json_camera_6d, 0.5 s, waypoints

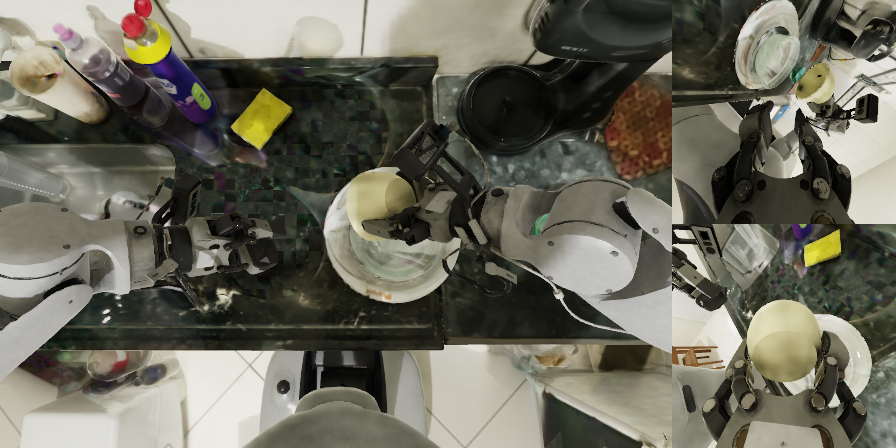R 67 -28 497, -75 -15 65, 57 -65 51, 89. L -86 19 476, 80 -8 59, 39 -69 -61, 26. Camera 857, -3 -17 -99
{"right": {"position": [0.067, -0.028, 0.497], "rotation": [-0.342, -0.747, -0.571, 0.568, -0.648, 0.508], "gripper": 0.089}, "left": {"position": [-0.086, 0.019, 0.476], "rotation": [-0.459, -0.717, 0.524, 0.386, -0.692, -0.610], "gripper": 0.026}}

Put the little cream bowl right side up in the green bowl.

{"right": {"position": [0.042, -0.048, 0.460], "rotation": [-0.005, -0.740, -0.673, 0.342, -0.634, 0.694], "gripper": 0.048}, "left": {"position": [-0.069, -0.002, 0.470], "rotation": [-0.246, -0.679, 0.692, 0.071, -0.724, -0.686], "gripper": 0.029}}
